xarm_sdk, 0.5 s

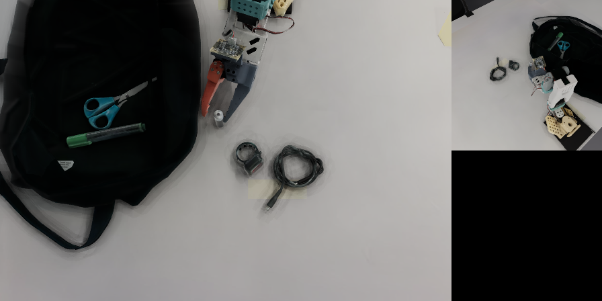R 214 -69 26, 85 -24 -47, 27 96 0, 28. Camera 380 -23 534, -20 -5 -98, -6 100 -4
arm.set_servo_cartesian([213.8, -69.3, 25.8, -179.9, 62.3, 164.4])
arm.set_gripper_position(176)

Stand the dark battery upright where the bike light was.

arm.set_servo_cartesian([209.7, -64.2, 49.6, -180.2, 59.0, 163.9])
arm.set_gripper_position(175)
